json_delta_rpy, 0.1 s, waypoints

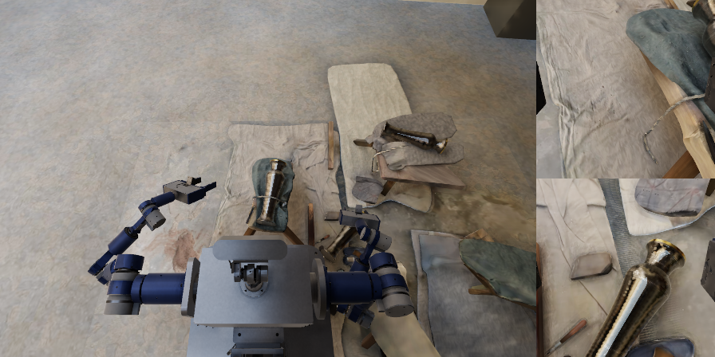R 390 -431 299, 61 -17 -77, -21 -98 5, 86. L 489 251 411, 63 -54 -56, -44 -84 31, 86. Camera -120 -44 1502, 50 1 -87, 0 -100 -1

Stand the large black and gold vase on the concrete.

{"right": {"position": {"x": 0.0, "y": 0.0, "z": -6.0}, "rotation": {"roll": 1.5, "pitch": 1.6, "yaw": -1.4}}, "left": {"position": {"x": 4.0, "y": -10.0, "z": 4.0}, "rotation": {"roll": 0.1, "pitch": 1.6, "yaw": -1.0}}}
